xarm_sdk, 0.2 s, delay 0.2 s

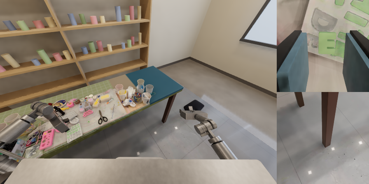R 537 -394 51, 75 1 -66, 1 -100 -1, 82. L 389 558 37, 0 0 -100, -59 -81 0, 22. Base. Camera 73 -1 726, 72 1 -69, 1 -100 -1
right.set_servo_cartesian([537.3, -393.7, 50.6, -179.0, -48.9, -0.3])
right.set_gripper_position(850)
left.set_servo_cartesian([389.1, 557.8, 37.2, 179.8, -0.2, -36.3])
left.set_gripper_position(225)
base.move(0.0, 0.0, 0.0)

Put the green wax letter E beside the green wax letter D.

right.set_servo_cartesian([537.2, -393.7, 50.5, -179.0, -48.9, -0.3])
left.set_servo_cartesian([389.3, 558.4, 30.8, 179.8, -0.2, -36.3])
left.set_gripper_position(207)
